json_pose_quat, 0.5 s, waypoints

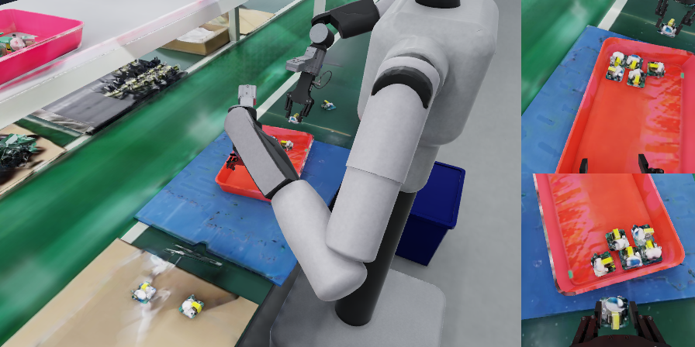R 340 -198 79, 7 54 -84, 99 -13 -1, 36. L 344 101 85, 26 -50 -83, -89 -45 -1, 69. Camera -49 784 715, 36 -68 -64, -89 -46 0
{"right": {"position": [0.340, -0.198, 0.079], "rotation": [0.189, -0.722, -0.631, -0.211], "gripper": 0.036}, "left": {"position": [0.344, 0.101, 0.085], "rotation": [0.150, 0.813, -0.502, 0.254], "gripper": 0.069}}

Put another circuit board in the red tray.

{"right": {"position": [0.374, -0.162, 0.083], "rotation": [0.184, -0.668, -0.698, -0.180], "gripper": 0.026}, "left": {"position": [0.331, 0.209, 0.082], "rotation": [0.135, 0.851, -0.421, 0.283], "gripper": 0.070}}
